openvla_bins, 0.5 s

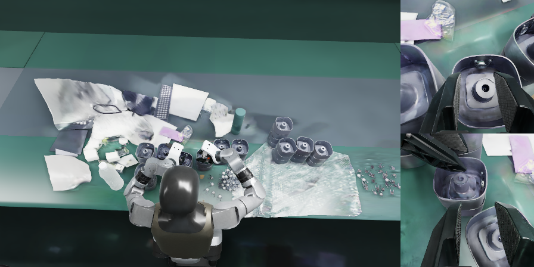R -6 106 1122, -78 5 62, 35 -78 52, 30. L -89 102 1141, 32 -22 92, 90 38 -22, 30. Camera 1141, 2 -53 -85

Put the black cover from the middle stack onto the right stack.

102 129 133 117 156 123 94 107 122 93 147 163 155 91
